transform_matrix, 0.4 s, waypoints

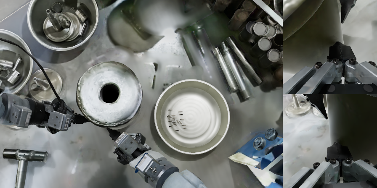R 329 35 112, 62 53 -58, 66 -75 2, 0. L 364 85 125, -18 -73 -66, -90 39 -19, 0. Camera 256 -44 1160, 15 -3 -99, -17 -99 0
right matrix: 0.429 0.657 0.620 0.329 0.390 -0.754 0.529 0.035 0.815 0.015 -0.579 0.112; gripper: 0.000
left matrix: -0.398 -0.900 -0.178 0.364 -0.560 0.392 -0.730 0.085 0.727 -0.190 -0.660 0.125; gripper: 0.000

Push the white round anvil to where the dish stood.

right matrix: 0.413 0.629 0.659 0.359 0.386 -0.776 0.498 0.015 0.825 0.048 -0.564 0.121
left matrix: -0.408 -0.902 -0.144 0.389 -0.537 0.364 -0.761 0.063 0.738 -0.233 -0.633 0.142
